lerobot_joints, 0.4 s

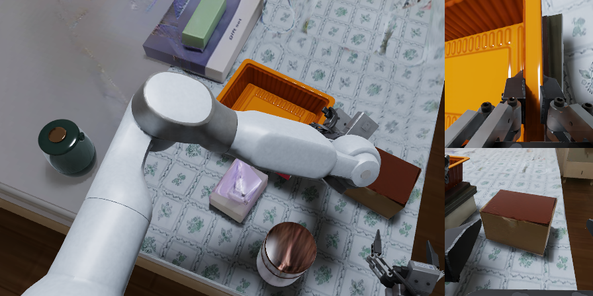R joints -100 75 34 128 12 -13 -2, 423 -217 208, 95 14 -26, 15 -99 0, 98. L joints -24 -84 84 -76 -131 22 -73, 628 28 146, 58 27 -77, -14 -89 -42, 12. Camera 101 55 1010, 42 17 -89, 37 -93 0
{"right_j1.pos": -99.8, "right_j2.pos": 74.6, "right_j3.pos": 33.6, "right_j4.pos": 127.8, "right_j5.pos": 12.3, "right_j6.pos": -12.9, "right_j7.pos": -2.4, "right_grip.pos": 100, "left_j1.pos": -24.5, "left_j2.pos": -84.3, "left_j3.pos": 84.1, "left_j4.pos": -76.0, "left_j5.pos": -131.3, "left_j6.pos": 21.9, "left_j7.pos": -73.2, "left_grip.pos": 13}

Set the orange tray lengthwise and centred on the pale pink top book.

{"right_j1.pos": -99.8, "right_j2.pos": 74.6, "right_j3.pos": 33.6, "right_j4.pos": 127.8, "right_j5.pos": 12.3, "right_j6.pos": -12.9, "right_j7.pos": -2.4, "right_grip.pos": 100, "left_j1.pos": -23.6, "left_j2.pos": -85.2, "left_j3.pos": 84.2, "left_j4.pos": -74.3, "left_j5.pos": -131.4, "left_j6.pos": 21.5, "left_j7.pos": -73.2, "left_grip.pos": 0}
